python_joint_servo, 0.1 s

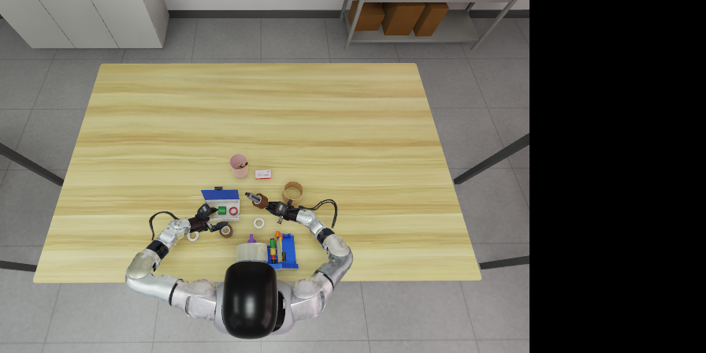R joints -51 -48 81 26 53 -24 27, 336 -47 78, 41 83 -39, -91 36 -19, 20. L joints -45 83 -70 -5 -79 5 -33, 284 137 113, 41 -74 -54, 75 60 -26, 68. Camera 14 -26 1101, 40 0 -92, 0 -100 0
right.servo_j([-0.888, -0.845, 1.416, 0.460, 0.933, -0.419, 0.464])
right.gripper.move(0.020)
left.servo_j([-0.785, 1.456, -1.230, -0.080, -1.378, 0.083, -0.568])
left.gripper.move(0.068)

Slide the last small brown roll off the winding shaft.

right.gripper.move(0.000)
left.servo_j([-0.853, 1.372, -1.201, -0.038, -1.416, 0.124, -0.614])
